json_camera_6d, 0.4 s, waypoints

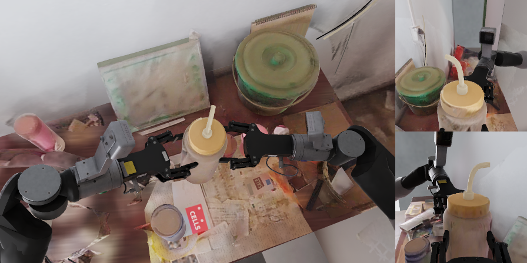R 58 27 640, -100 -3 -7, 0 -92 39, 60. L -28 40 622, 84 -22 50, 42 85 -33, 60. Camera 933, 0 -38 -93
{"right": {"position": [0.058, 0.027, 0.640], "rotation": [0.078, -0.384, -0.920, -0.002, -0.923, 0.386], "gripper": 0.060}, "left": {"position": [-0.028, 0.040, 0.622], "rotation": [0.349, -0.484, -0.803, 0.416, 0.847, -0.330], "gripper": 0.060}}

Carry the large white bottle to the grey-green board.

{"right": {"position": [-0.070, -0.055, 0.681], "rotation": [-0.096, -0.355, -0.930, -0.190, -0.910, 0.367], "gripper": 0.057}, "left": {"position": [-0.144, -0.025, 0.667], "rotation": [0.183, -0.483, -0.856, 0.565, 0.765, -0.310], "gripper": 0.056}}
